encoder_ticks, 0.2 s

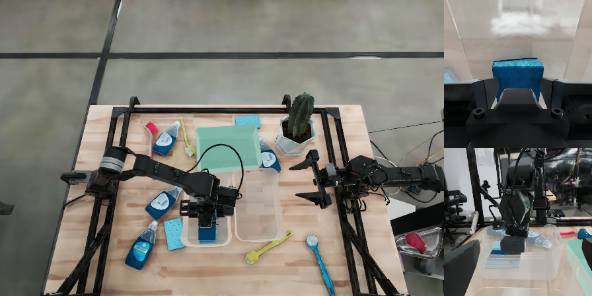R joints 2 5 1 5 -5 3, -23 -215 211, -11 99 3, 99 12 -4, 80. L joints -8 122 86 -54 13 81, -98 69 36, -24 0 -97, 0 -100 0, 52. Camera -297 13 1043, 42 0 -91, 0 -100 0
2075,2105,2065,2100,1995,2083,80,1960,3441,3026,1437,2201,2973,52

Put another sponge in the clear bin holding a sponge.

2075,2105,2065,2100,1995,2083,80,1963,3441,3023,1441,2206,2975,72
